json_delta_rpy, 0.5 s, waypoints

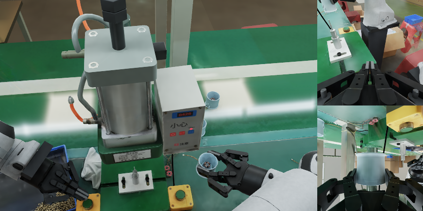R 230 -199 165, 65 72 -27, -74 67 -1, 49. L 200 148 121, -36 -77 -53, -91 42 0, 1. Camera -147 -20 844, 66 -8 -75, -12 -99 0

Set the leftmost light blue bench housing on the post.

{"right": {"position": {"x": -3.8, "y": 164.0, "z": 33.8}, "rotation": {"roll": 2.6, "pitch": -1.1, "yaw": 25.6}, "grip": 0.10}, "left": {"position": {"x": 0.1, "y": 0.1, "z": -0.2}, "grip": 0.00}}
